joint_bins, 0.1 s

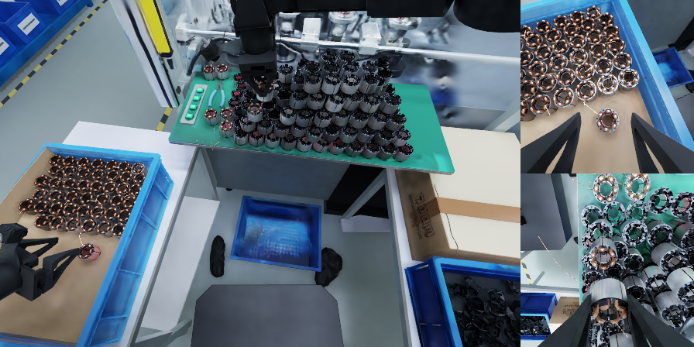R joints -91 1 113 -55 -92 35 75, 630 22 380, 0 -11 -99, 100 -3 0, 35. L joints -41 -36 31 98 30 -39 -23, 325 443 217, 68 -22 -70, -38 -92 -9, 52. Torso joints 20. Base. Camera 218 27 717, 50 0 -87, 0 -100 0

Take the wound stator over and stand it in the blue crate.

128 129 128 126 123 117 127 0 129 132 128 133 117 132 133 136 128 128 128 128
